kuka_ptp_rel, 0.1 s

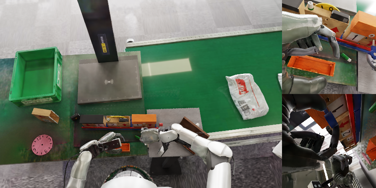R joints -61 -26 85 -77 85 -28 -34, 381 -63 110, 64 33 -69, -49 87 -4, 26, tips 23 114 117, 23 147 121, 2 108 56, -15 114 66, -36 110 60. L joints -9 3 -15 -101 -21 -46 12, 315 77 147, -32 -73 -60, -93 35 7, 36, tips 21 -111 124, 23 -157 127, 2 -109 60, -15 -115 69, -37 -114 64. Camera 73 -34 1300, 43 -1 -90, -3 -100 -1

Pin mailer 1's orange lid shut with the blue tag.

R: PTP_REL {A1 -0.11, A2 0.15, A3 -0.02, A4 0.19, A5 -0.11, A6 -0.03, A7 -0.48}
R: GRIP(0.0)
L: GRIP(37.1)
